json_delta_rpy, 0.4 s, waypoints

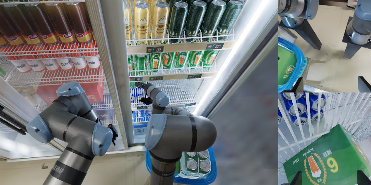R 769 -23 81, 81 36 -45, -16 89 43, 88. L 259 148 238, -34 -25 -90, -32 94 -14, 87. Camera 73 2 890, 60 0 -80, -1 -100 0

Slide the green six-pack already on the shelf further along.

{"right": {"position": {"x": 0.1, "y": -14.7, "z": -42.2}, "rotation": {"roll": -10.1, "pitch": -1.3, "yaw": 5.4}}, "left": {"position": {"x": -14.4, "y": -7.7, "z": -25.9}, "rotation": {"roll": -7.6, "pitch": -1.3, "yaw": -12.2}}}
